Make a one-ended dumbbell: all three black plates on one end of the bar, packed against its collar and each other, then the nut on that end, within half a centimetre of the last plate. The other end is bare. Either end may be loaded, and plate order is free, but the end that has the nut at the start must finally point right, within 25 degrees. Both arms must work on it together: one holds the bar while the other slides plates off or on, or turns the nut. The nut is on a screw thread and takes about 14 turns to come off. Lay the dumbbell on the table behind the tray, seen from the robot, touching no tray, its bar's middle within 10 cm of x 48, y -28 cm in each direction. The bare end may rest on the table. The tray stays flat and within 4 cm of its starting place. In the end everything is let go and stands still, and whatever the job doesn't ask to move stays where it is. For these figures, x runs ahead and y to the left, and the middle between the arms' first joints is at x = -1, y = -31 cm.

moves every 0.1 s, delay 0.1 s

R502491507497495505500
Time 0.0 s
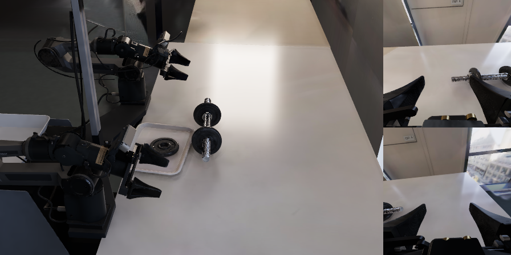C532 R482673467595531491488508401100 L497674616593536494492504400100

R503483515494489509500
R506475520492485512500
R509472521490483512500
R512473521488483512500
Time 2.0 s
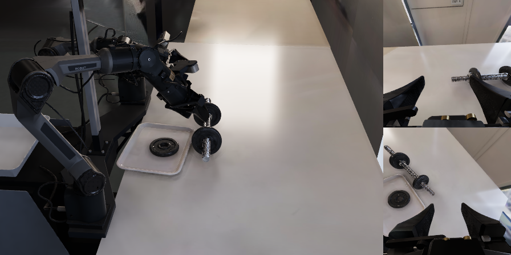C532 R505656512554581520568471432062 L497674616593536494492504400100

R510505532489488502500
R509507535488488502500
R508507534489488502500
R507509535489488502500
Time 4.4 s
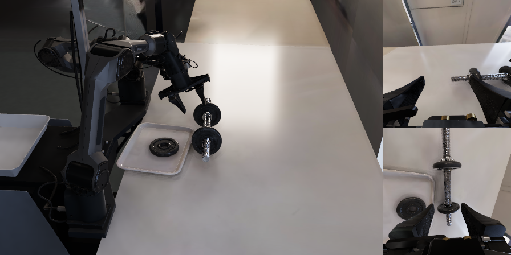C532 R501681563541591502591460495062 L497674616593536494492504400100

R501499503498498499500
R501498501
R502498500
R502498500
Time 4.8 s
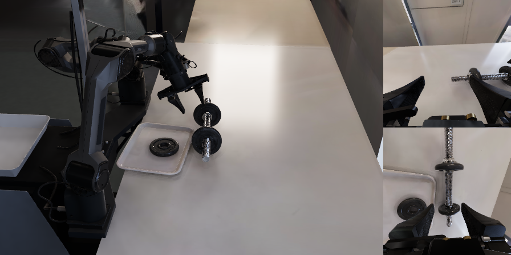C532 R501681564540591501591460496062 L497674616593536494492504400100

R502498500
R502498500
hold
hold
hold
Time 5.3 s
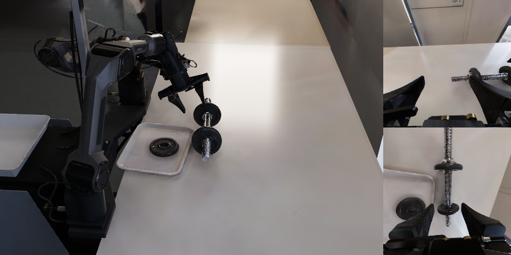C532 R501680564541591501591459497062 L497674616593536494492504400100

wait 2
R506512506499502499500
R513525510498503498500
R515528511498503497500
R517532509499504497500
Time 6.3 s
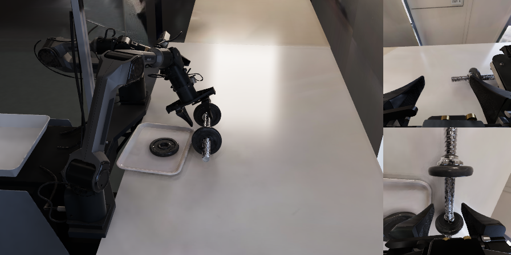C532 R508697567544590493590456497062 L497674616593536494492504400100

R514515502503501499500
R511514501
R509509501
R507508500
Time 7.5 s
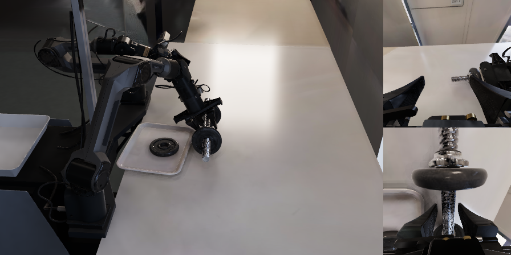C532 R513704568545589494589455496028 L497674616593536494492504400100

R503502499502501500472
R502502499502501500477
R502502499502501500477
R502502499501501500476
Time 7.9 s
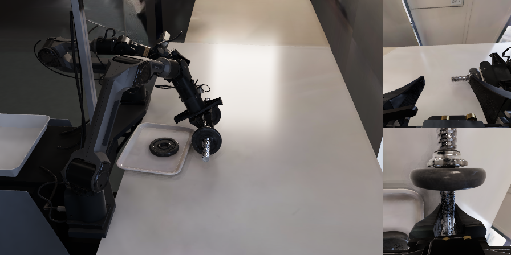C532 R513704568545589495589455496024 L497674616593536494492504400100

R502502499
R502502499
R501502500
R501502500
R502501499
R501501499
hold
R501501500
R501501500
R501501499
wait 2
R501497500
R501493500
R501486499
R501479499
R501471496500499501490
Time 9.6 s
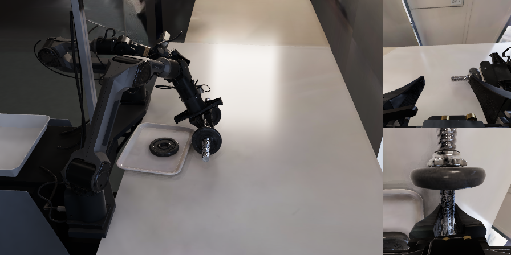C532 R513704568545589495589455495024 L497674616593536494492504400100

R502464494500497501490
R504465484499493503490
R505466474498488504490
R507466467497484505490
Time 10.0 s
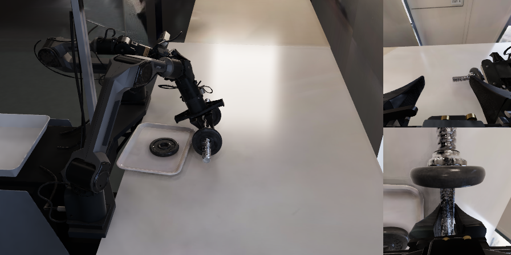C532 R513704564538593497593462498024 L497674616593536494492504400100

R510466465497482504490
R511465466497481503490
R511465470498479503490
R510465472499479503490
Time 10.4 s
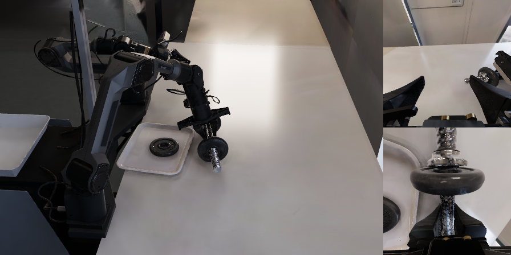C532 R515704551527596498596474512024 L497674616593536494492504400100

R510464473500478503490
R511464473501478502490
R511464474501478502490
R511463475501478502490
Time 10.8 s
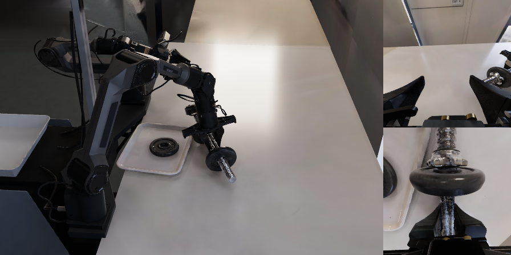C532 R516704539516599500594485529024 L497674616593536494492504400100

R511463476502479502490
R510463476502479502490
R510463476502479502490
R509469480503481501490
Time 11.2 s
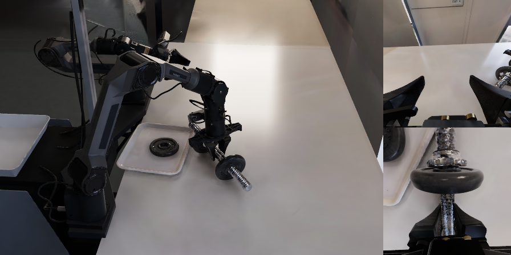C532 R518704528505600501589495546024 L497674616593536494492504400100

R508473486503483500490
R507473496504487498490
R505478504504491497490
R503483507504493496490
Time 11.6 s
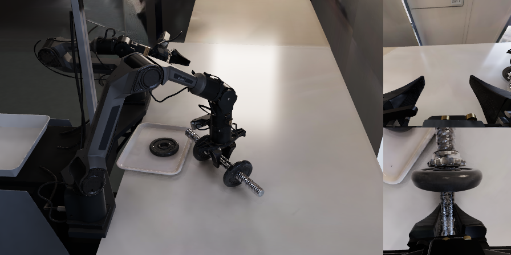C532 R520704522502600502584498555024 L497674616593536494492504400100

R503485509504495496490
R502488508503495497490
R502488508503495497490
R502490508503495497490
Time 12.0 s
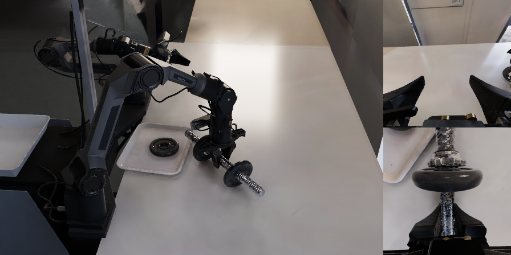C532 R519705522502600502584497555024 L497674616593536494492504400100

R502493508503495497490
R502496508503495497490
R502497508503495498490
R502497508502495498490
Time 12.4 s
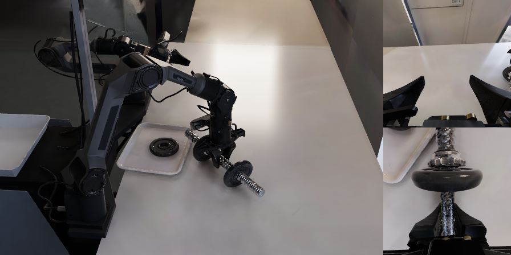C532 R520705522503600503584496555024 L497674616593536494492504400100

R502496508502495498490
R502496508502495498490
R502496508502495498490
R502496508502495498490
R502496508502495498490
R502497507502495498490
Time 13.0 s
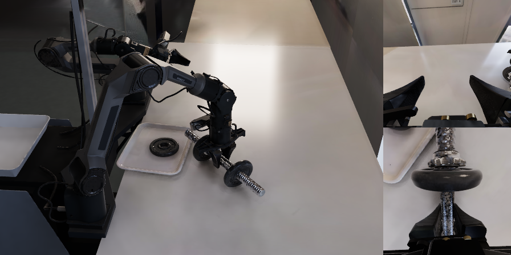C532 R520705523504600504583495556024 L497674616593536494492504400100

R501497505501497499490
R500497505
R499497503
R498497502
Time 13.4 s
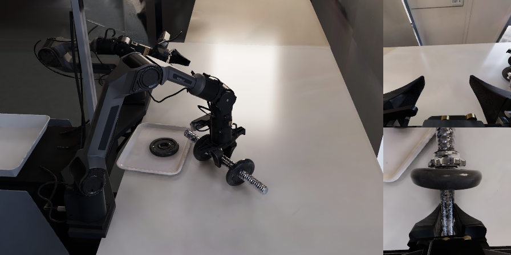C532 R521705524505600505581493558024 L497674616593536494492504400100

R498498502
R499498501
R499498501
R499498501
R499498500
R499498500
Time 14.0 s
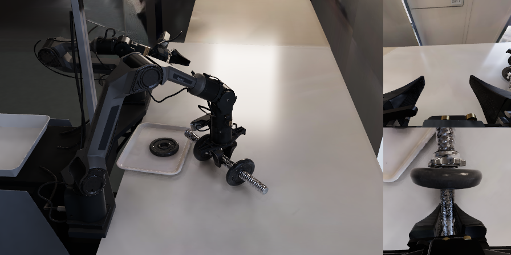C532 R521705524505600505581493558024 L497674616593536494492504400100

R500499501
R500501501
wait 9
R499502499
R499503499
R499503499
R499503499
R499503499
R499503499
R500503499
R500502500
R500502499
R500502499
R500502500
hold
hold
hold
hold
hold
hold
hold
R500500500
R500500500500500500538
R500500500500500500538
R499500500500500500530
R497500497499500501510
R498500496
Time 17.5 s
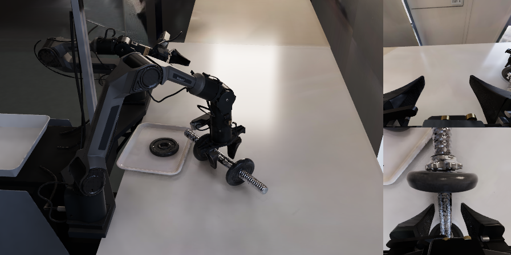C532 R521705525506600506581491558061 L497674616593536494492504400100

R498499496
R499499497
R499499497
R500499498
R498480497
R497461496
R496446497501499498500
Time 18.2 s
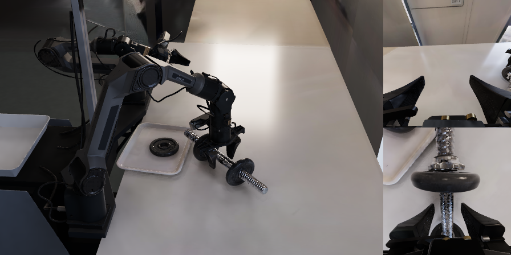C532 R519701525504600506581493558061 L497674616593536494492504400100

R497438500503499495500
R496438503504498493500
R496439504504497492500
R497458503506520496500
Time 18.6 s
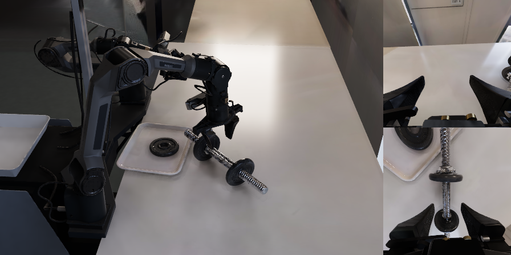C532 R518682525510599510579486559061 L497674616593536494492504400100

R499477503508543501500
R500491503510560505500
R501495502511566507500
R501495502511567506500
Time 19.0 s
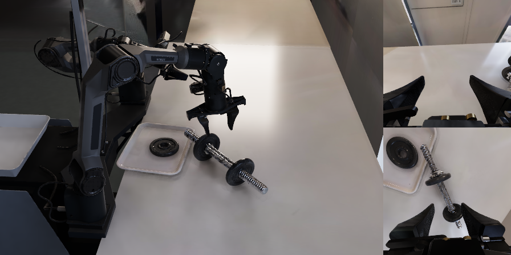C532 R518677525512599511599487506061 L497674616593536494492504400100

R501495502511568506500
R501495502511568506500
R500496502511568507500
R500496502512568507500
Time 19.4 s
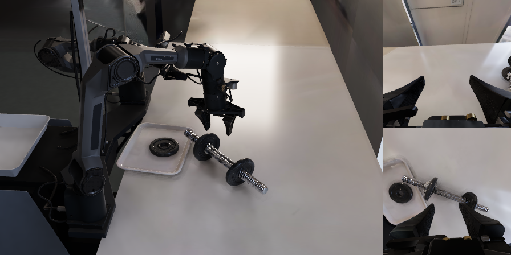C532 R518677525513599510581496441061 L497674616593536494492504400100

R500496502512568507500
R500496501511568506500
R500496501511568506500
R500497501511568507500
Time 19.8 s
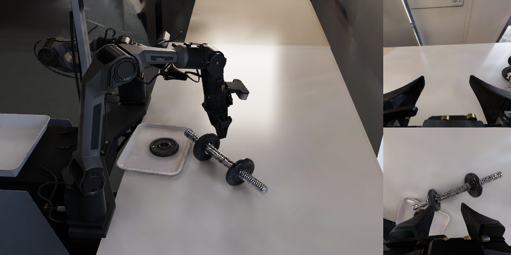C532 R519677525513599510506509401061 L497674616593536494492504400100

R499497501511567507500
R500497501511567507500
R500497501511567507500
R500497501507545504500
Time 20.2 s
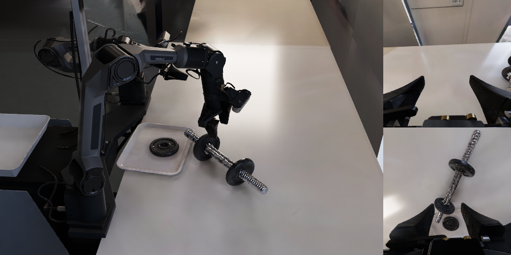C532 R519677524514599510434517427061 L497674616593536494492504400100

R501497501503523502500
R501496501501506500500
R501496502
R501496502
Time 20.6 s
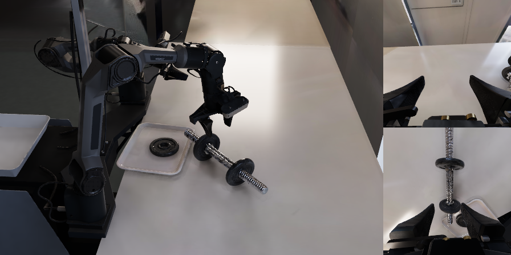C532 R518677524514599510420517443061 L497674616593536494492504400100

R501496502
R501497502
R501497501
hold
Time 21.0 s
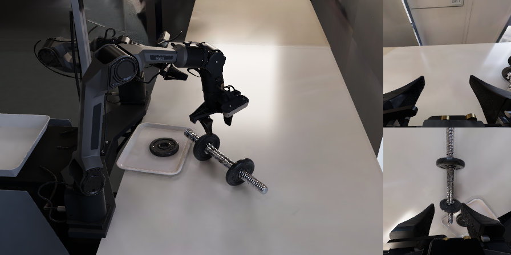C532 R519677524514598510420517442061 L497674616593536494492504400100

hold
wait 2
R498514504498500502500
R496529508496501505500
R495536509496501506500
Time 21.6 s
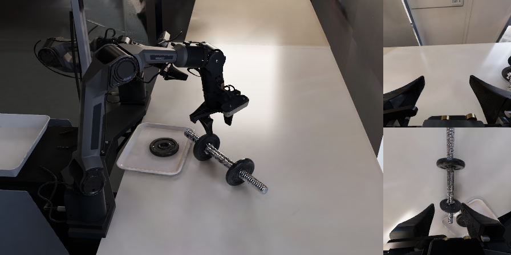C532 R518679525513599508420515442061 L497674616593536494492504400100

R494543509496501507500
R496545508497501506500
R498540506497501504500
R499540504498501503500
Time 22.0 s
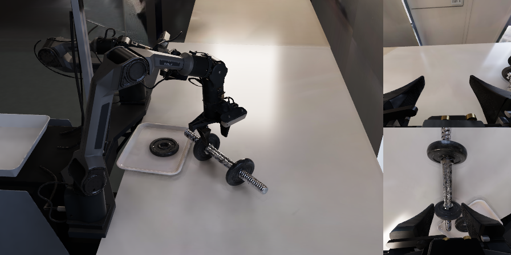C532 R516691528506600504419507442061 L497674616593536494492504400100

R501541503
R502539501 L503489490501505505500
R501535501 L506478481503510509500
R500524500 L505477482503510508500
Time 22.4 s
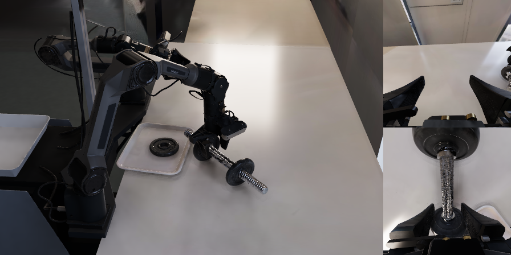C532 R517702529504600503419505442061 L497672614591541492488505401100

R499515500500500500460 L508476478503511509500
R499509500500500500460 L510477474503513512500
R499507499500500500460 L509481478503511509500
R498507499500500501473 L512481475503511509500
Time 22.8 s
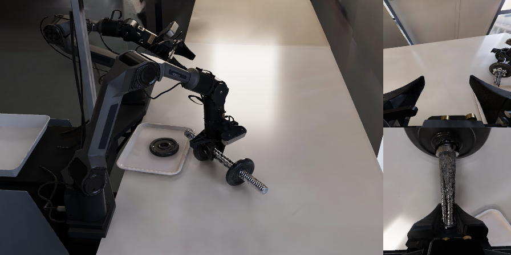C532 R517704529505600503419505442024 L500663607585550483475508403100

R499507499500500500476 L514482471503513511500
R500506499500500500476 L512485475503511509500
R500506499500501500476 L513486471503512509500
R500506499 L515488467503513510500
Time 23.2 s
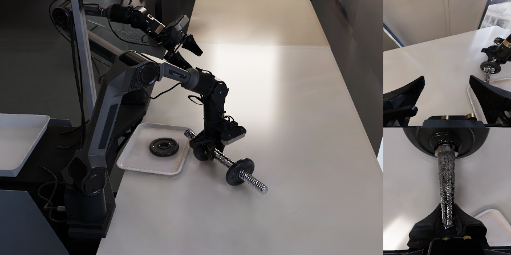C532 R517704529505600503419505442025 L505659600577559475463509408100

R500506499 L513490471503511509500
R500500499503500502490 L513491468503512509460
R501494498506500505490 L514493464504513510460
R501493497506500505490 L513494467503512509472
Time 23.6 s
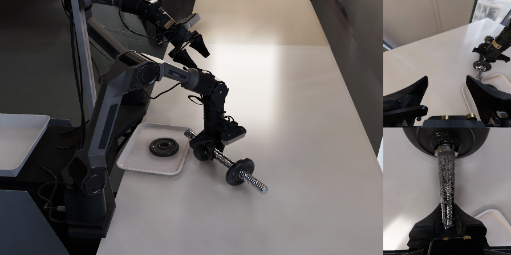C532 R517704529504600504419505442025 L510655590566568469450509414066

R503487497509501506490 L513496465503512508491
R507480498511502505490 L513499461504513509500
R508477498511502505490 L511500464504512508500
R513476501512504502490 L510502462504512509500
